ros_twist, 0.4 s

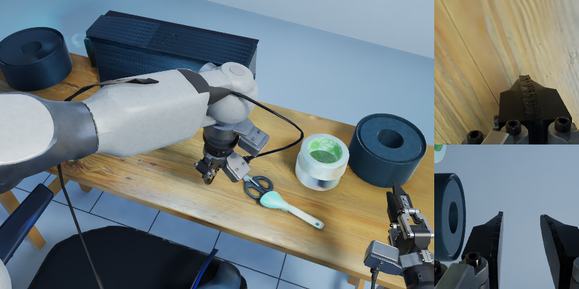R 603 -151 202, 94 34 0, 0 0 100, 27. L 612 206 44, 6 19 -98, -96 27 -1, 0. Camera 122 -6 785, 61 24 -75, 36 -93 0

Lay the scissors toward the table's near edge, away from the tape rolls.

right_twist: {linear: {x: 0.000, y: 0.000, z: 0.000}, angular: {x: 0.00, y: 0.00, z: 0.00}}
right_gripper: {position: 0.028}
left_twist: {linear: {x: 0.066, y: -0.062, z: 0.003}, angular: {x: -0.20, y: 0.08, z: -0.19}}
left_gripper: {position: 0.037}
